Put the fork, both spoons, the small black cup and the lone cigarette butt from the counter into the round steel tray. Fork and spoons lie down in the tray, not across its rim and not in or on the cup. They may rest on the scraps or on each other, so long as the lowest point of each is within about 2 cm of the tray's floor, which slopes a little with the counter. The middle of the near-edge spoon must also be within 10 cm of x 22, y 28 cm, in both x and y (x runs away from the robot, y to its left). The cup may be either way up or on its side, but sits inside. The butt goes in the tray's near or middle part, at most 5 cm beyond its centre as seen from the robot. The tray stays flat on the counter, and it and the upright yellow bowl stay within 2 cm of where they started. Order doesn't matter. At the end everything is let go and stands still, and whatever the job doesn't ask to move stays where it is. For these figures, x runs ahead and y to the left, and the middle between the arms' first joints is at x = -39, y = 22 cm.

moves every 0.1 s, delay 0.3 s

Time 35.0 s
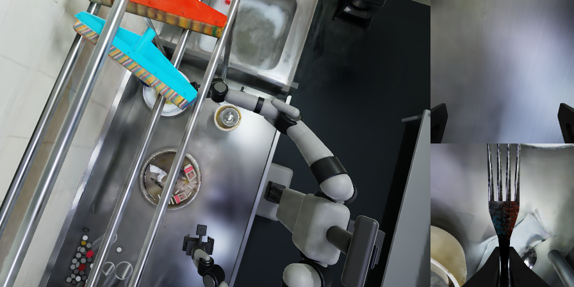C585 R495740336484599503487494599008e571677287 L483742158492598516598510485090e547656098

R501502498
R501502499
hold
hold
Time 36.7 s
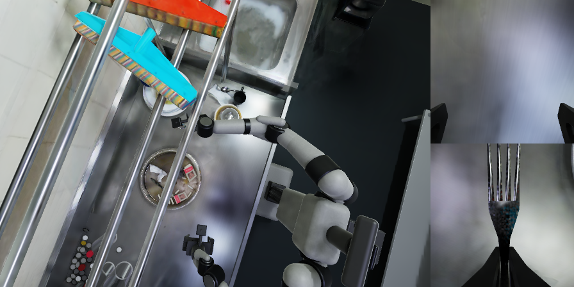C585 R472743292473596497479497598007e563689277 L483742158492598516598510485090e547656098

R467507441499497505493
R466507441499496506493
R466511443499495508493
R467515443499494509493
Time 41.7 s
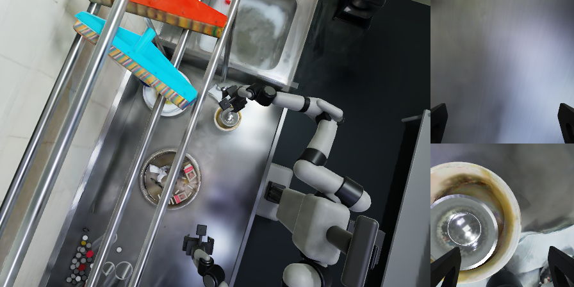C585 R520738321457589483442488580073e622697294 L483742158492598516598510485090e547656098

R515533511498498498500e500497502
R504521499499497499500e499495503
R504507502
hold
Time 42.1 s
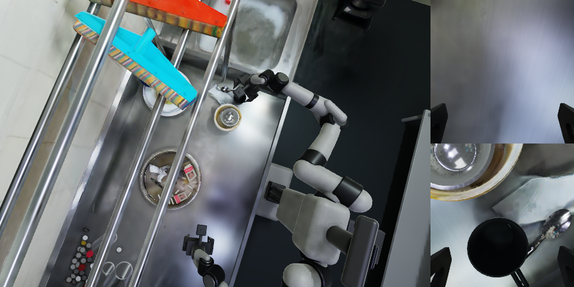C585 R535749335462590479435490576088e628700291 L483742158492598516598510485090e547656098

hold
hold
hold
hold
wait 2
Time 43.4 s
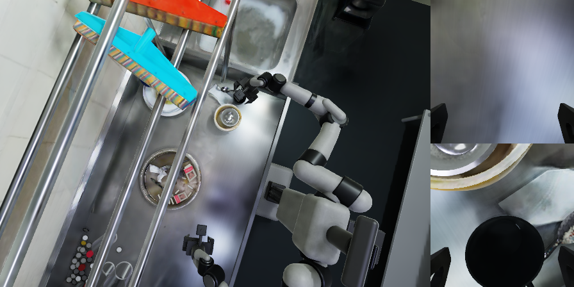C585 R536756336463590477434492574088e627699292 L483742158492598516598510485090e547656098

R496503500500500501466
R497501499500500501466
R499501498499500500480
R499501499500500500486
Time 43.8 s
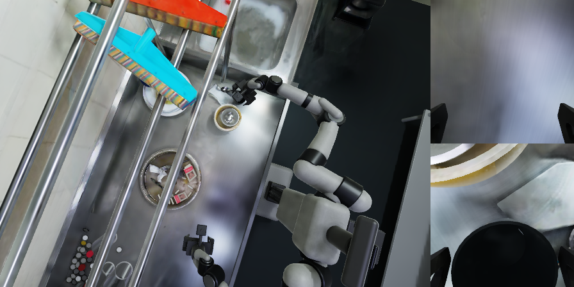C585 R535764336464590478434492574082e624699293 L483742158492598516598510485090e547656098

R499501498500500500486
R499501498500500500486
R500493499499502500490
R501486499499503501490
R502472498499504501490
R505467495498505499490
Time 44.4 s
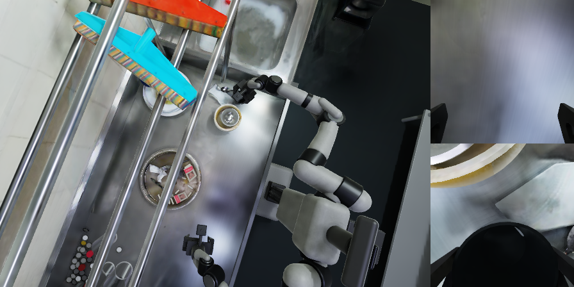C585 R535764336463590478434491575070e624699293 L483742158492598516598510485090e547656098

R506455495498508499490
R507444495497510500490
R505444495497511501490
R504450496497512501490
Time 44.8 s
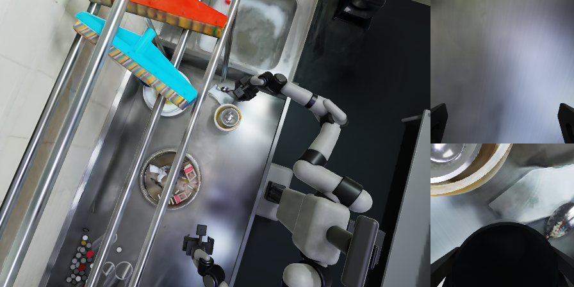C585 R536751337459589481441490580070e628699291 L483742158492598516598510485090e547656098

R504476494497507500490
R502495495
R501504494
R501504495
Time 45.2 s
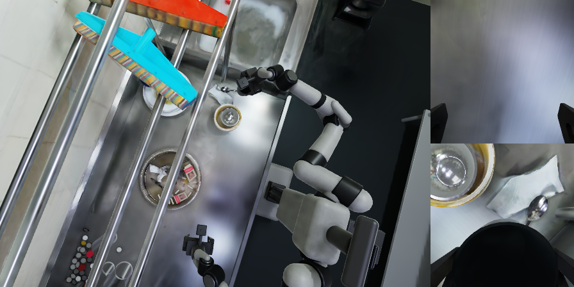C585 R537728338455588487456490589070e630698291 L483742158492598516598510485090e547656098

R500503495
R500503495
R500502496
hold
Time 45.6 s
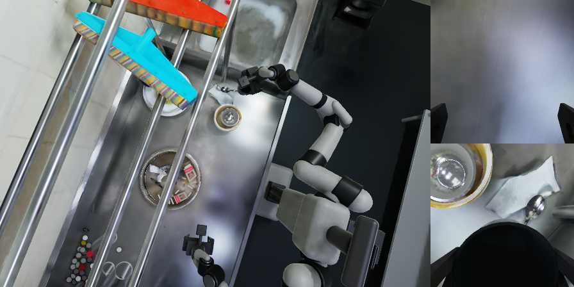C585 R537727338454588487457490590070e630698291 L483742158492598516598510485090e547656098

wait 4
R491500486500498500490
R481500472
R470498458501496500490
R463494455503496501490
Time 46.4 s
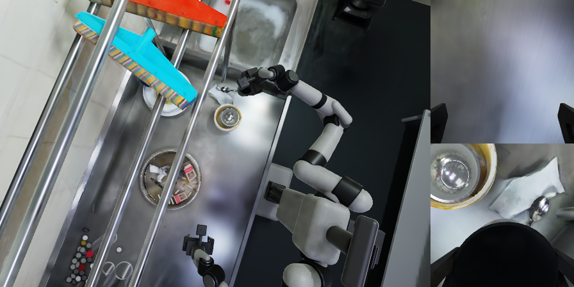C585 R537728337455588486456492589070e630698290 L483742158492598516598510485090e547656098

R460491452503495502490
R460490453503496502490
R461489455504496502490e473468516
R461486457504495502490e469464515
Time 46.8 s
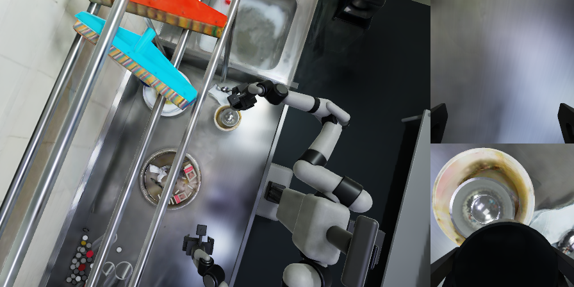C585 R526731316458589480451496587070e627696293 L483742158492598516598510485090e547656098

R463485463505496502490
R462483463504497504490
R456480459504497506490
R455483454503496505490
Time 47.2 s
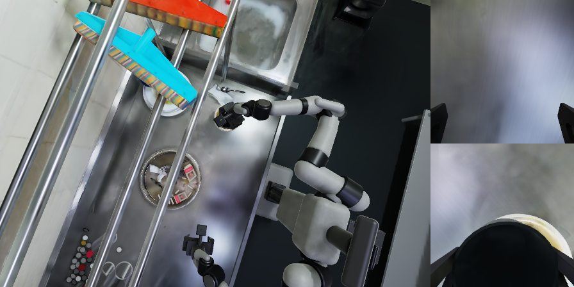C585 R513733295462589477445498583070e615687298 L483742158492598516598510485090e547656098

R454485452502497505490
R453486455503498505490
R454490451502497504490
R455491450501497503490
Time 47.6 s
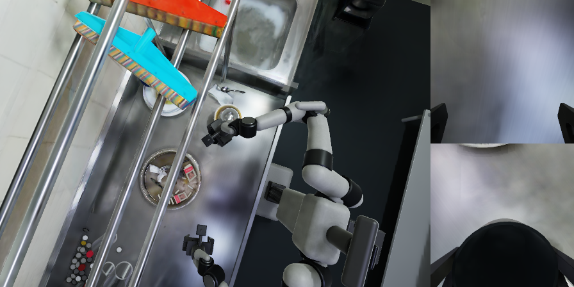C585 R500732275463590477440496580070e599688296 L483742158492598516598510485090e547656098

R455493450502497503490
R456496449502497503490
R457499448501497503490
R457502450501496503490
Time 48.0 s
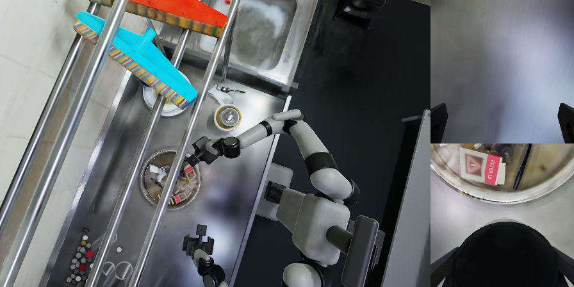C585 R486731257463590476437495577070e582691289 L483742158492598516598510485090e547656098

R458508450502495503490e460493461
R458511450502494503490
R462519455501495502490
R464527460501495502490
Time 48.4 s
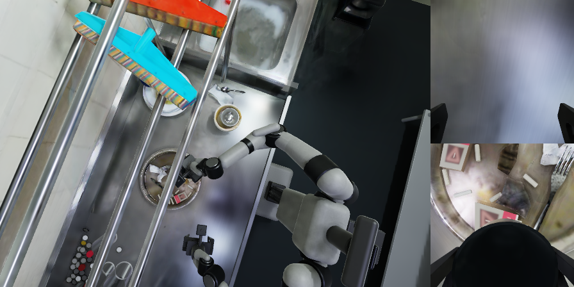C585 R468735234464590475433494574070e562693273 L482742158492598516598510485090e547656098

R477533476501497502490
R488531488
R493524499
R497522505
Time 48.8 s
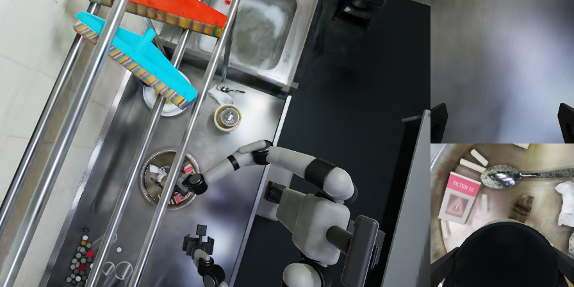C585 R455746217465590473428493569070e550692258 L483742158492598516598510485090e547656098

R496512504
R495506500
R495501501501500502521
R496501503501501501521
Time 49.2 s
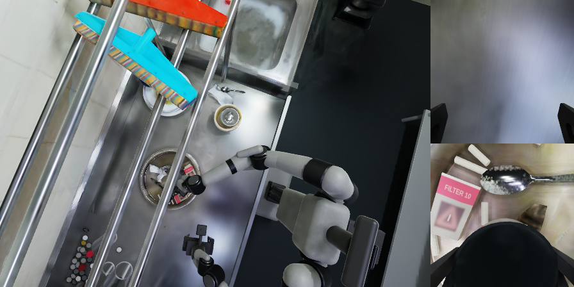C585 R453756216465590473427493568070e549695253 L482742158492598516598510485090e547656098

R497501504501501501515
R496500504
R496499503
R497499503
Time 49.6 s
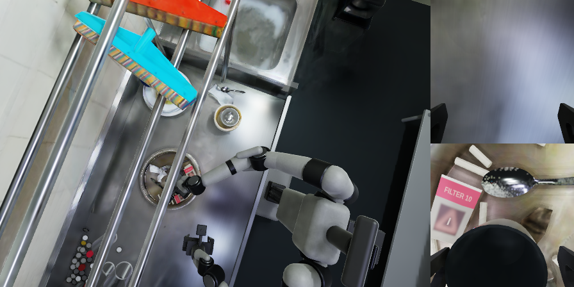C585 R453757215465590472427493568088e549695252 L482742158492598516598510485090e547656098

R498500503
R498500502
R499500502
hold
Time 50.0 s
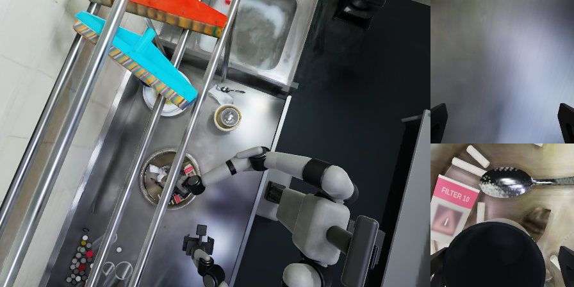C585 R453757215464589473427492568088e549695252 L482742158492598516598510485090e547656098

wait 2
R503487502
R506475504
R513472516500503500500
R519475529501507501500
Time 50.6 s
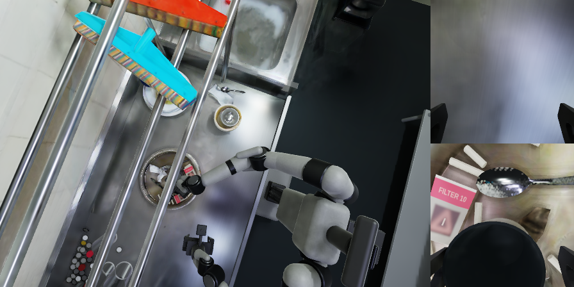C585 R452756215464589473428491568088e549695253 L483742158492598516598510485090e547656098

R529487546501510501500
R536495557501511500500
R541505563501511499500
R540507562501510499500
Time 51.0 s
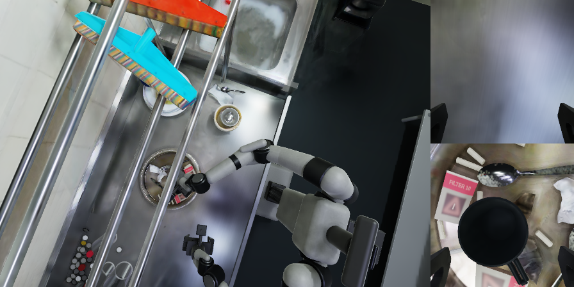C585 R456746219461588474430490571088e552695259 L483742158492598516598510485090e547656098

R540508560500511500500
R540507560500512500500
R541509558500512499500
R541509557500512499500
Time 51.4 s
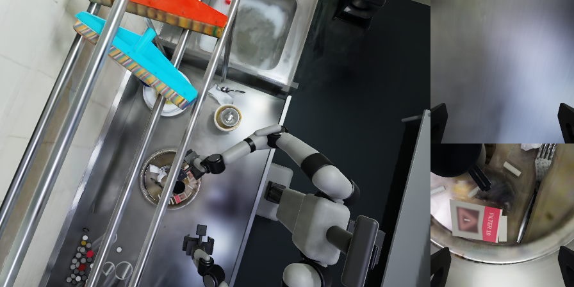C585 R471743245454587481444488582088e570701276 L483742158492598516598510485090e547656098

R541507556501512499492
R541507556501512498492
R540507554500512498486
R539507554500512498491
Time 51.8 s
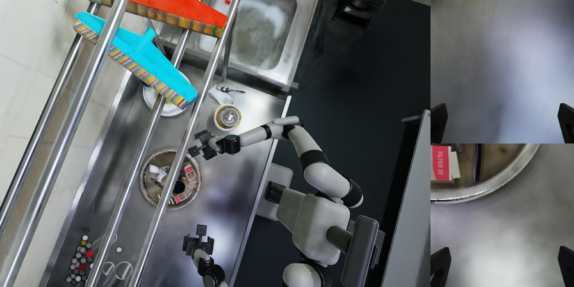C585 R483743266449585488457487590088e586706285 L483742158492598516598510485090e547656098

R539507552500511498487e537496508
R539507550499510498492e535493507
R537504553501510499488
R536505553500510499492
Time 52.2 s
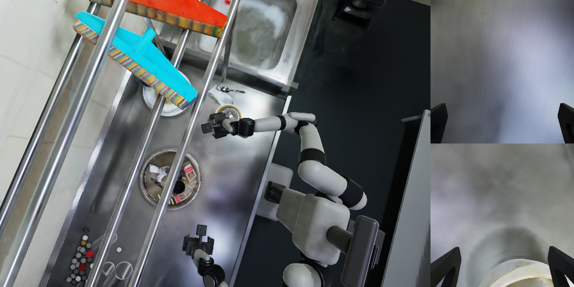C585 R498743292447585501476484596071e602708289 L483742158492598516598510485090e547656098

R536510550498509499488
R536512552498510498492
R534517551498512499485
R531519552499513500489
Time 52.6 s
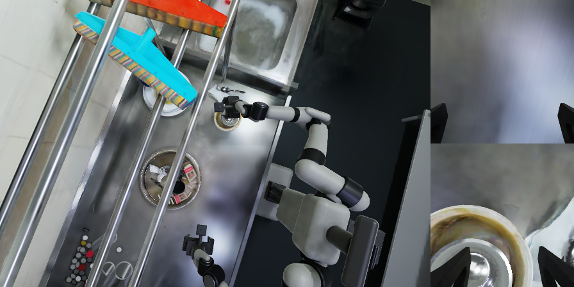C585 R514742318447584512494482598053e616706290 L483742158492598516598510485090e547656098

R525531546499512500487
R518540540499511500492
R507541521498506500500
R497534508
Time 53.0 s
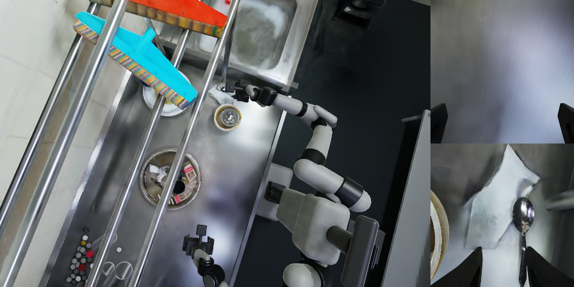C585 R527748341450584521512482598034e621707289 L483742158492598516598510485090e547656098

R492513502
R494499502
R497496502
R497497501
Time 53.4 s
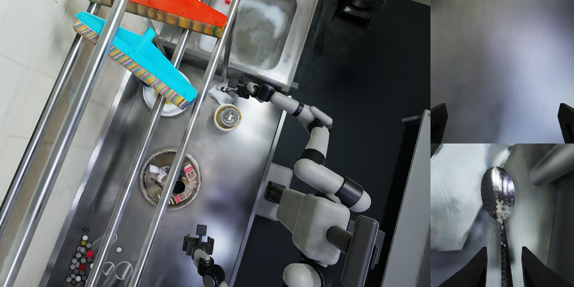C585 R531764349453585523518484597028e619711287 L483742158492598516598510485090e547656098

R498498501
R498498501
hold
hold
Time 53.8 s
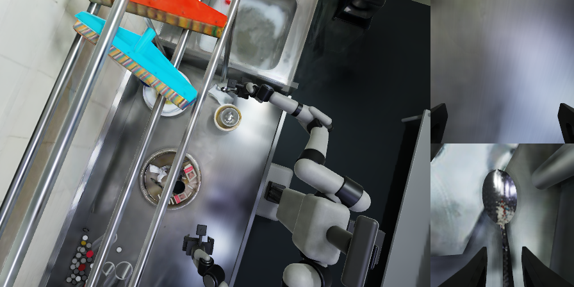C585 R530764349452585523518484597028e619711287 L483742158492598516598510485090e547656098

hold
hold
R499505501501500500500
R498510502503499499500
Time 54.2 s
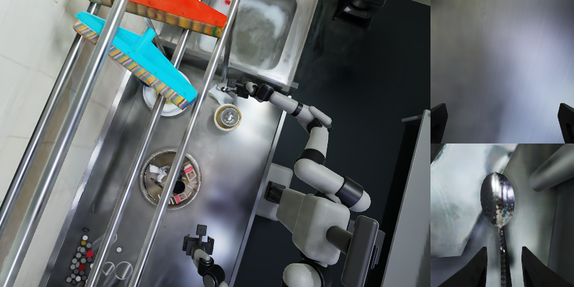C585 R530764350452585523519484597028e618711287 L483742158492598516598510485090e547656098

R498514501504499499500
R498515500503499499500
R498514501
R498513501
R498508501500500501488
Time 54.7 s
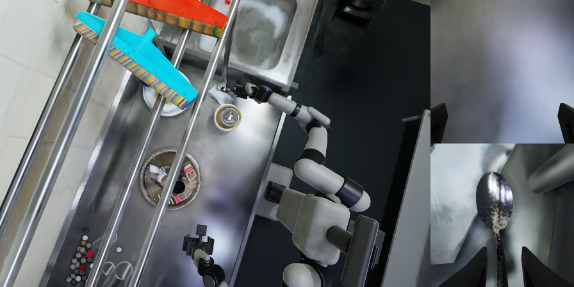C585 R529766351452584526518480596028e618711287 L483742158492598516598510485090e547656098

R498505500500500500488
R499504500500500500487
R499503500500500500493
R500502500500500500488
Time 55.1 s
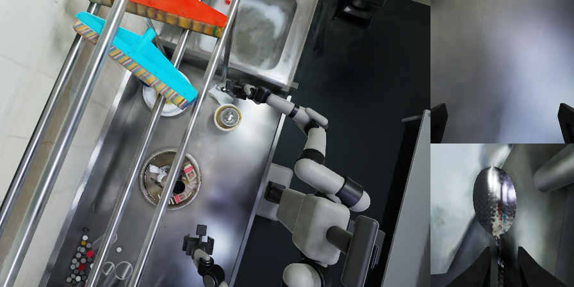C585 R528771352452584527517479596022e616712286 L483742158492598516598510485090e547656098

R500502499500500500492
R500502498500500500493
R500502498500500500493
R500502498500500499493
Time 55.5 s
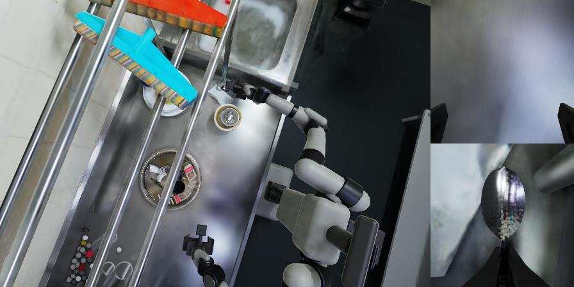C585 R528772352452583527518479596007e616713286 L483742158492598516598510485090e547656098

R496491496
R493480494
R488462494500498499493
R484449495
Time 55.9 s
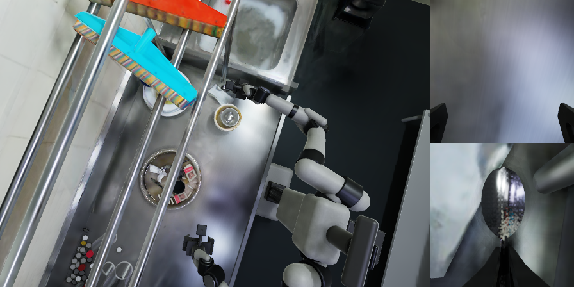C585 R528772352453584528518478596007e616712286 L483742158492598516598510485090e547656098

R481438497502498500493
R481440493501497499493
R484449492500497499493
R486454494
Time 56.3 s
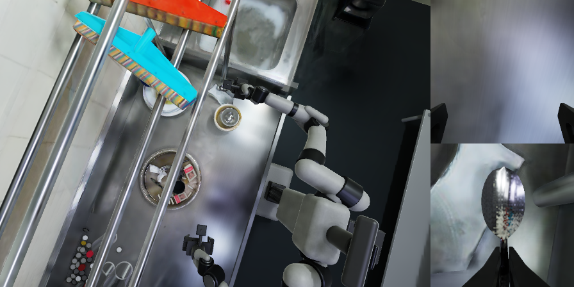C585 R524760348454585527517478596007e614709289 L483742158492598516598510485090e547656098

R492474495
R497491497
R501502497
R502502497
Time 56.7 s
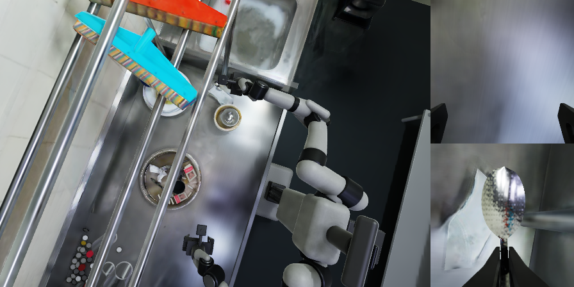C585 R518740347454584528515477596007e611701293 L483742158492598516598510485090e547656098

R502501497
R502501497
R501501498
hold
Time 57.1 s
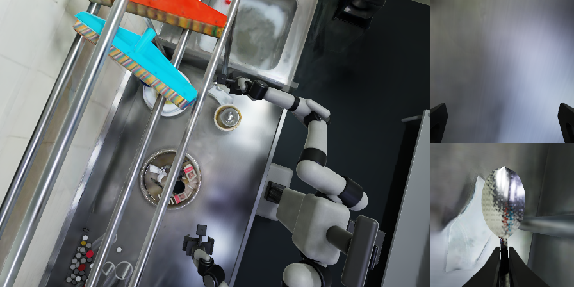C585 R517739346453584527514477596007e611700294 L483742158492598516598510485090e547656098

hold
R488500485500498499494
R477502471500497500494
R462499457501496503494
R456497453502497503494
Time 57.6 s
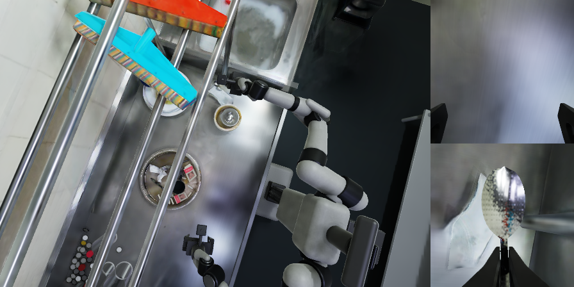C585 R517740345455585526513478597007e610700293 L483742158492598516598510485090e547656098

R451498446501495503494
R451495448501495504494
R452494450502496504494
R452496449501497504494
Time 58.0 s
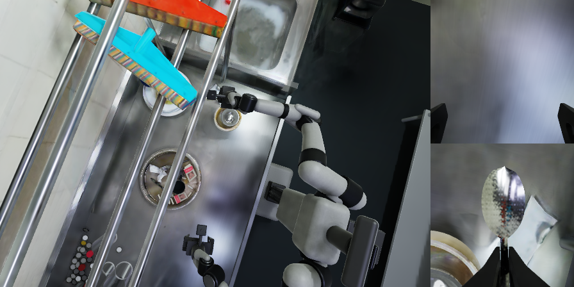C585 R504743326454586522507479597007e601704290 L483742158492598516598510485090e547656098

R452498448501498503494
R453499448501498503494
R452499446501497503494
R452499447501497503494e459497472
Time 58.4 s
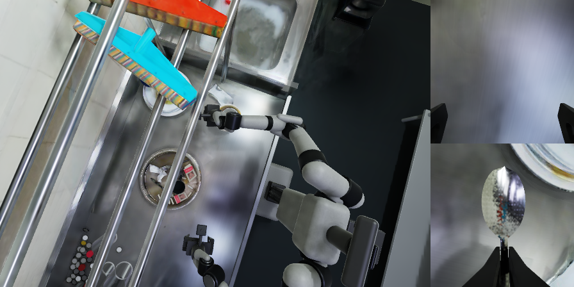C585 R486743305450584520502478597007e587709283 L483742158492598516598510485090e547656098

R452500446501497503494e460494470
R451500446500496503494
R451503445501495503494
R452504445501495504494
